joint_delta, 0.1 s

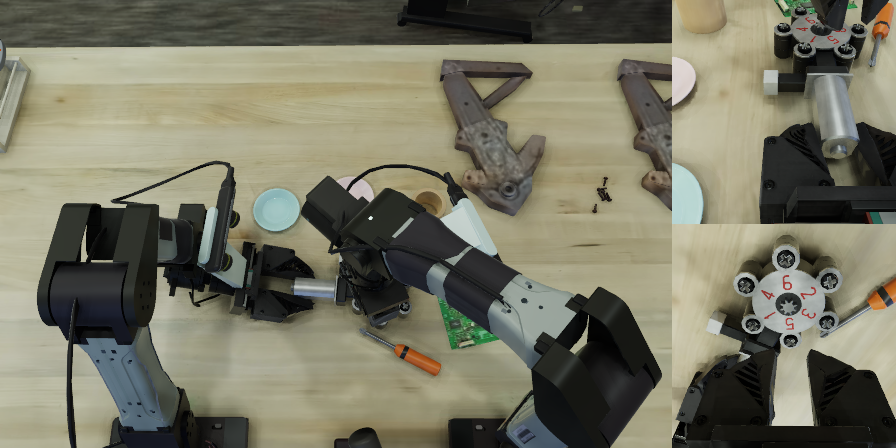R joints 46 96 73 -66 -1 114, 203 -22 67, -1 2 -100, -92 -38 0, 26. L joints -1 114 42 -31 72 103, 229 65 14, -8 -95 -30, -100 8 0, 29. Camera -14 7 893, 38 1 -93, 1 -100 -1

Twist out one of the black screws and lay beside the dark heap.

R505513499508507522501 L500500500500500500471
